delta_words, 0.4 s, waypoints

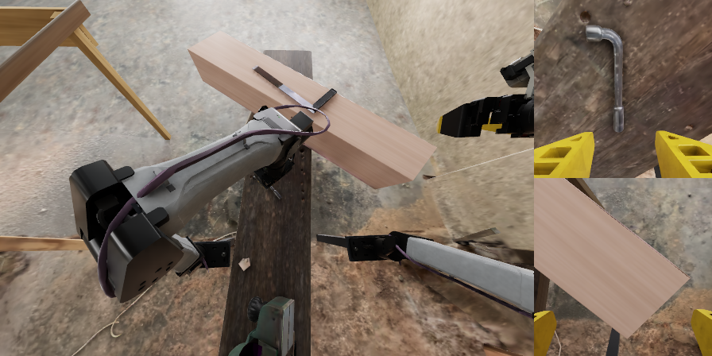R 440 262 213, -1 89 47, 100 -1 4, 94. L 30 466 160, 2 100 0, 75 -1 66, 43. Camera 565, 2 95 32, 100 -3 0

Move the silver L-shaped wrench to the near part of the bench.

R right 0 L left 5 down 1 near 4 tipnear 1 tipleft 1 close 1
